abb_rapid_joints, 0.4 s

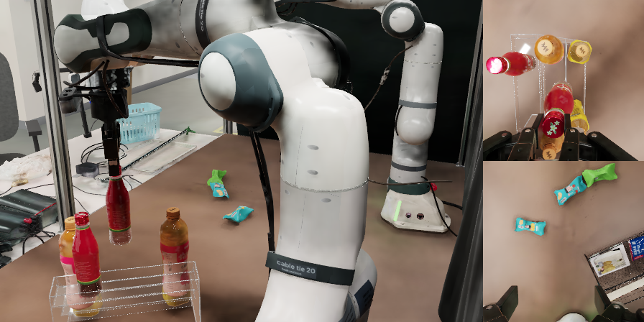R joints 9 -1 1 -93 0 84 5, 503 -430 456, -14 -1 -99, 7 -100 0, 87. L joints -9 1 -16 -100 2 101 -61, 526 304 395, 1 1 -100, 59 -80 0, 27. Camera -147 1107 777, 39 -85 -34, -91 -42 0
T_ROB_R: MoveAbsJ [9.0,-1.2,1.4,-92.5,0.1,83.7,5.3], vmax, fine, tool0;
T_ROB_R: g_MoveTo 87.2;
T_ROB_L: MoveAbsJ [-8.6,1.2,-16.0,-99.9,2.0,101.4,-60.8], vmax, fine, tool0;
T_ROB_L: g_MoveTo 27.3;

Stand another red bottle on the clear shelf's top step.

T_ROB_L: MoveAbsJ [-6.3,-13.9,-12.0,-116.3,-2.2,102.3,-53.3], vmax, fine, tool0;
T_ROB_L: g_MoveTo 0.0;
